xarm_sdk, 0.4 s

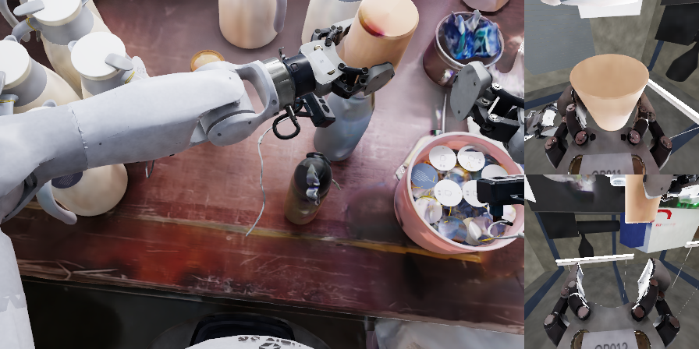R 441 -217 472, 93 23 -27, -23 97 2, 103. L 559 -109 337, 50 -87 4, 87 50 0, 93. Camera 142 26 874, 34 1 -94, 12 -99 3
right.set_servo_cartesian([441.2, -217.3, 471.7, 176.0, 74.0, -170.3])
right.set_gripper_position(692)
left.set_servo_cartesian([558.8, -109.4, 336.6, -2.3, 87.9, -62.6])
left.set_gripper_position(623)

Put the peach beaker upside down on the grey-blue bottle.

right.set_servo_cartesian([441.4, -217.3, 471.5, 175.8, 74.0, -170.5])
right.set_gripper_position(698)
left.set_servo_cartesian([557.7, -110.8, 313.6, -4.8, 87.8, -65.1])
left.set_gripper_position(352)
